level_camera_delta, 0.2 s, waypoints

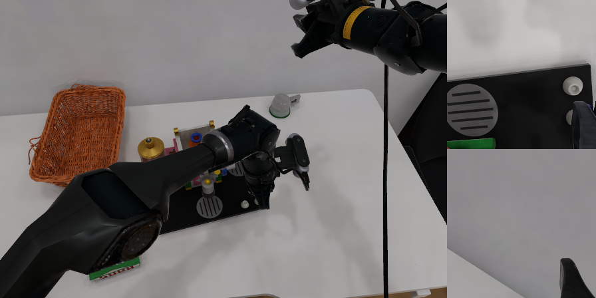R 145 305 521, -35 37 86, 76 -42 49, 20. L 83 616 359, 15 98 15, 10 14 -98, 9. Camera 695, 0 80 60, 100 0 0

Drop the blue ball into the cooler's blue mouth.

R500500500500499501499 L482439518501474490497
